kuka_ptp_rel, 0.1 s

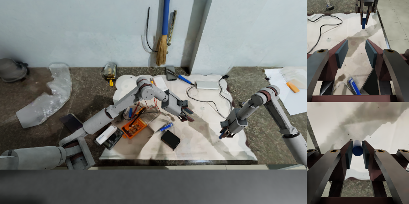R joints 120 -55 -115 -101 46 113 -57, 406 -373 63, -2 0 -100, 100 -7 -2, 17. L joints -111 -103 148 -92 -35 74 29, 454 -183 174, -5 -70 -71, -100 7 1, 34. Torso joints 610. Base. Head 0 56. Camera 116 1 806, 55 0 -83, 0 -100 0

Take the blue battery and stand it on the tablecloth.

R: GRIP(11.3)
L: GRIP(34.9)
